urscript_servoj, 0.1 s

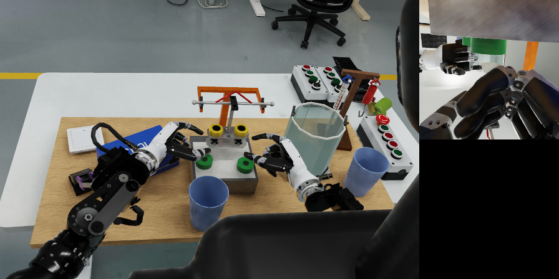R joints 16 1 47 88 -90 -34 -17, 460 -29 141, 48 85 23, 87 -48 -6, 51, tips -47 118 181, -49 188 196, -54 128 145, -73 134 134, -93 140 125. L joints -24 21 -58 -87 66 -3 16, 473 78 146, 16 -99 -4, 99 16 -7, 51, tips 34 99 189, 36 184 201, 41 122 149, 63 127 142, 84 130 134. Camera -116 200 742, 70 -16 -70, -12 -99 10
servoj([0.2776, 0.0165, 0.8144, 1.5372, -1.5664, -0.5934, -0.2924]) # right
rq_move(118) # right
set_thumb([-0.047, 0.118, 0.181]) # right
set_index([-0.049, 0.188, 0.196]) # right
set_middle([-0.054, 0.128, 0.145]) # right
set_ring([-0.073, 0.134, 0.134]) # right
set_little([-0.093, 0.140, 0.125]) # right
servoj([-0.4259, 0.3743, -1.0176, -1.5130, 1.1476, -0.0474, 0.2814]) # left
rq_move(117) # left
set_thumb([0.034, 0.099, 0.189]) # left
set_index([0.036, 0.184, 0.201]) # left
set_middle([0.041, 0.122, 0.149]) # left
set_ring([0.063, 0.127, 0.142]) # left
set_little([0.084, 0.130, 0.134]) # left

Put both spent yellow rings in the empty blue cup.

servoj([0.3445, 0.0242, 0.9025, 1.3929, -1.4101, -0.4302, -0.0647]) # right
rq_move(125) # right
set_thumb([-0.047, 0.119, 0.181]) # right
set_index([-0.049, 0.189, 0.196]) # right
servoj([-0.5230, 0.3425, -1.0345, -1.2406, 1.0739, -0.2679, 0.0049]) # left
rq_move(124) # left
set_thumb([0.034, 0.100, 0.189]) # left
